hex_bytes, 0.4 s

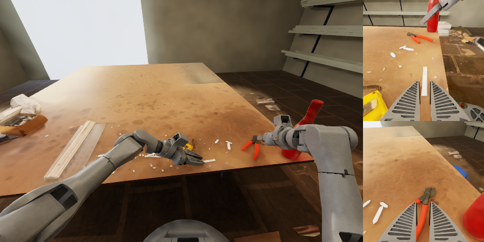R 430 503 600, 10 64 76, 99 0 -13, 31. L 96 580 518, 81 56 19, 23 0 -97, 24. Base. Camera 598, 0 55 84, 100 0 0

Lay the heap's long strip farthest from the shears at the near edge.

800800800800800800BB08EE80F7498017FC809C7F800800800
